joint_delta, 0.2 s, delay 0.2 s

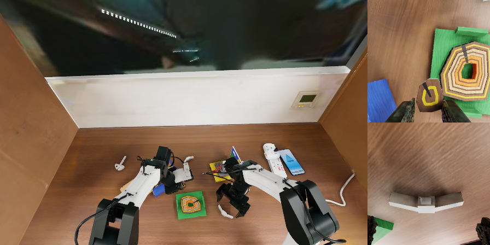R joints 21 101 61 -58 -18 64, 222 -104 51, -25 23 -94, -69 -72 0, 87. L joints -14 92 62 -46 26 63, 298 107 107, 10 -47 -88, -98 -20 -1, 21. Camera -49 68 882, 69 2 -72, 0 -100 -3

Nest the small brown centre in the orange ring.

R500500500500500500501 L445485426538527579489
